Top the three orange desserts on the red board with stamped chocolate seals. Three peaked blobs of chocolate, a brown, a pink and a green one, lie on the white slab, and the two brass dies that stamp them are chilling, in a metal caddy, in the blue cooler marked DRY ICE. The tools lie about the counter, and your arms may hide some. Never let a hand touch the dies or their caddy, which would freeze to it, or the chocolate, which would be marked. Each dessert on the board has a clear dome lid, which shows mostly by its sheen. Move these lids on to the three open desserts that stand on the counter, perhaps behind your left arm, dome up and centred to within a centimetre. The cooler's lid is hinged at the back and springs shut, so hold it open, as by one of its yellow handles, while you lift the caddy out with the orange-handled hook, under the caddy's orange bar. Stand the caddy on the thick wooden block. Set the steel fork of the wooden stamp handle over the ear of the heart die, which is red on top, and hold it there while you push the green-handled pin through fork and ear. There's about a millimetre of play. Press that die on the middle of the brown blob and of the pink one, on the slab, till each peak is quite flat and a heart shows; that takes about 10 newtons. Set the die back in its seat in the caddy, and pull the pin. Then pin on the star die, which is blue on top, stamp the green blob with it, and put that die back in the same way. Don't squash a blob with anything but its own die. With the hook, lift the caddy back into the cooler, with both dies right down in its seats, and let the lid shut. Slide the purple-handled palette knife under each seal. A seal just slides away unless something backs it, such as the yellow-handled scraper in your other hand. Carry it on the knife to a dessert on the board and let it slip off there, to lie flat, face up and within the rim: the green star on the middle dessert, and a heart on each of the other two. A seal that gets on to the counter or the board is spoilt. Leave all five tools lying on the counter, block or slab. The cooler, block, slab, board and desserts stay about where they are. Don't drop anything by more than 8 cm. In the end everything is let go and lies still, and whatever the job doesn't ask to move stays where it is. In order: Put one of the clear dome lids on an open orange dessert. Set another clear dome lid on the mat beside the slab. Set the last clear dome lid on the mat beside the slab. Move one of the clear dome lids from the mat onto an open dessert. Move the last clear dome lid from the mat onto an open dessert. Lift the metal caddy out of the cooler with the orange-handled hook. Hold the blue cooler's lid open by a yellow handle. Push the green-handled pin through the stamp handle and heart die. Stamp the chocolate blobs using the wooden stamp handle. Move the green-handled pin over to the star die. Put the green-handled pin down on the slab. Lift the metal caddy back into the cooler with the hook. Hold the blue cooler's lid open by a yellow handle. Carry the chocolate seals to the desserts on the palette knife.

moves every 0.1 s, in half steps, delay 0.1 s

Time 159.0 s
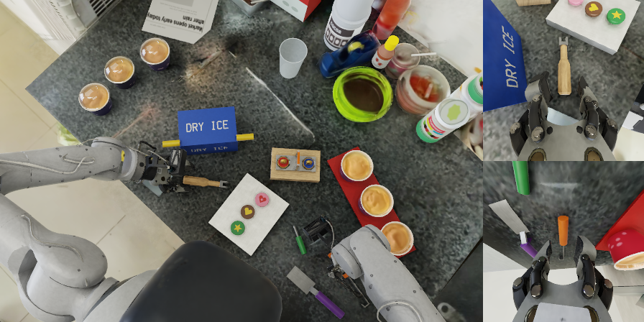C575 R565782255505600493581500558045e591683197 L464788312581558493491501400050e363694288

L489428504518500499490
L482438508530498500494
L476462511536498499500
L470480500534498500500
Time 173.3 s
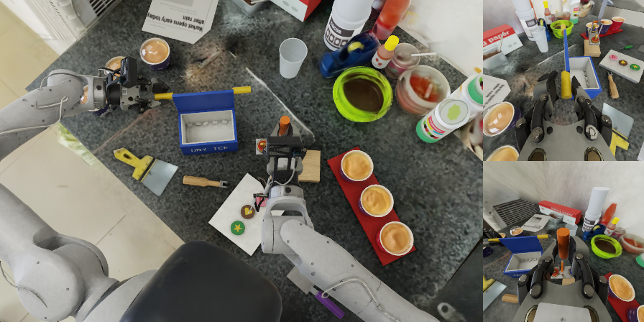C575 R521721332500510599600501500020e581711217 L451750360596525510510502401023e368688294

R438502520498494501490
R438500520
R433500523500496500490
R434500520500494500490
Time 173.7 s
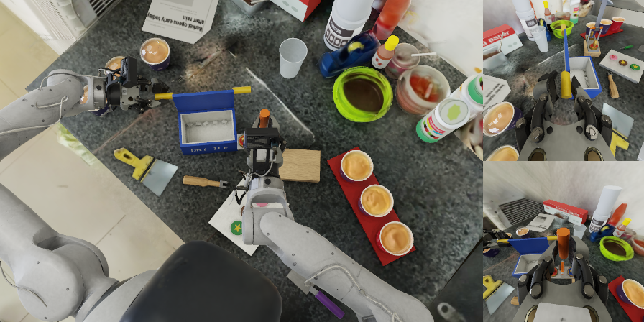C575 R509721336498511599600501502020e574713225 L451750360596525510510502401023e368688294

R435502520500494500490e457518535
R432502521e451520536
R439504518498496501490
R437500519500494500490
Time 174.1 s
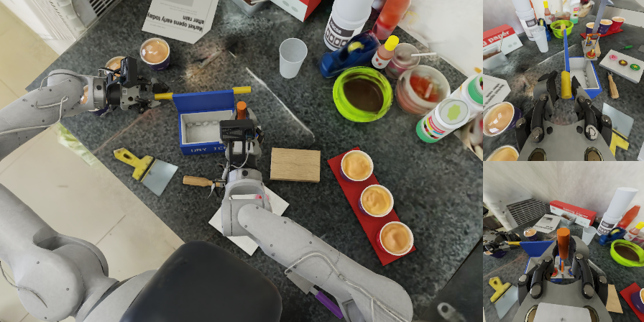C575 R497721340494511599600501505020e565716233 L451750360596525510510502401023e368688294

R438500520
R437502519500496500490
R460502511e468516513
R470502507e474520507
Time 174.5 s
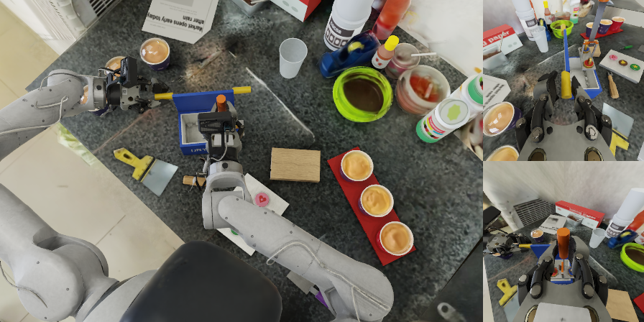C575 R486721344492511599600501508020e557716238 L451750360596525510510502401023e368688294

R471504509498498501490
R468502508
R474500507
R478500505
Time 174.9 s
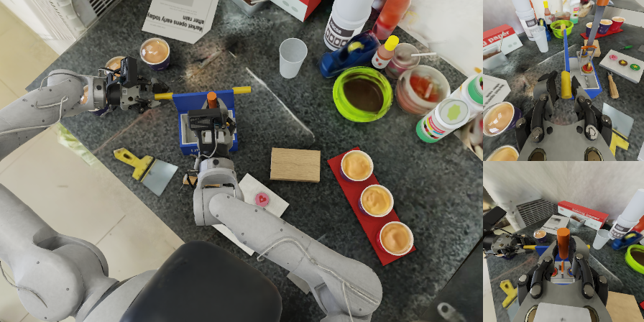C575 R481721345491511599600501509020e553718240 L451750360596525510510502401023e368688294

R484502504500498500490e485516501
R486502503e486520499
R488504502
R486502503
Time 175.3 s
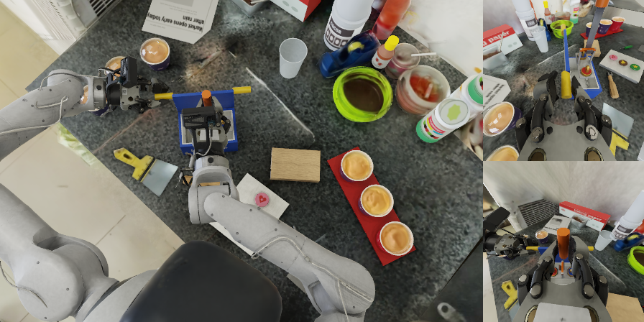C575 R478721346490511599600501510020e550720240 L451750360596525510510502401023e368688294

R486500503
R489500504
R492500502e492514498
Re495514496
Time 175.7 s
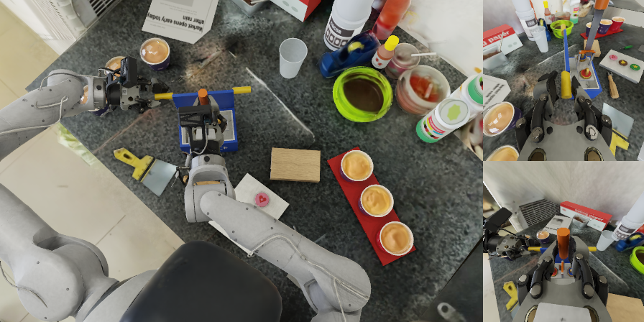C575 R476721347490511599600501510020e548721241 L451750360596525510510502401023e368688294

R497504499
hold
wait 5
R497530499
R496560497
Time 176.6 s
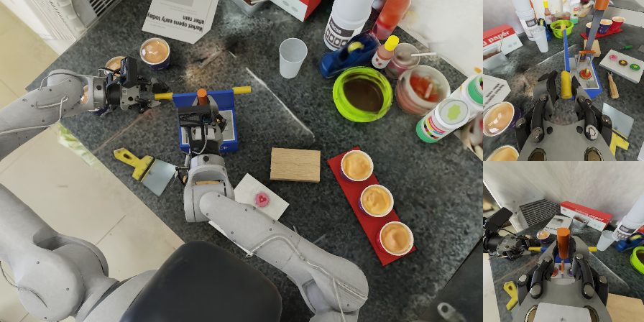C575 R476722347490511599599501510020e547723240 L451750360596525510510502401023e368688294

R496558497
R499556498e485546481
R503558501e482554476
R502574499
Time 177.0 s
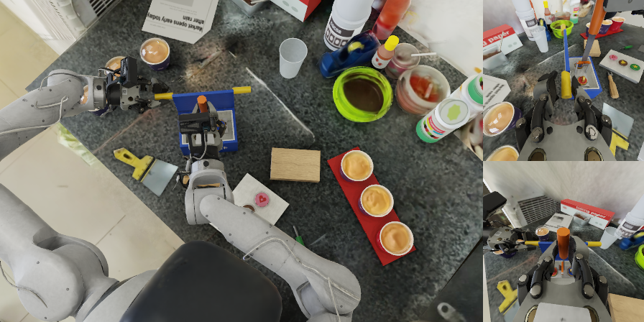C575 R475732347490510599599500510020e545730238 L451750360596525510510502401023e368688294

R502566499
R502550499
R501540497
R501532497e485530481
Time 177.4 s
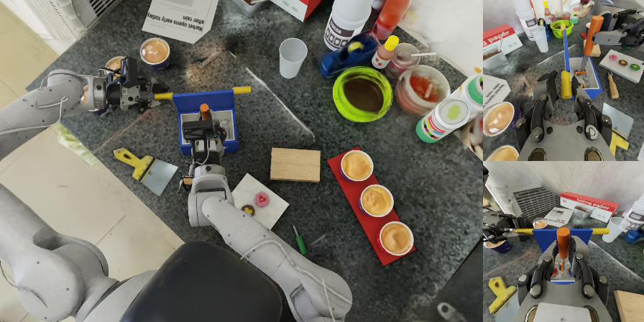C575 R475744347490511599599501510020e542737234 L451750360596525510510502401023e368688294

R499532498e482532480
R512528500
R521514500
R530504501
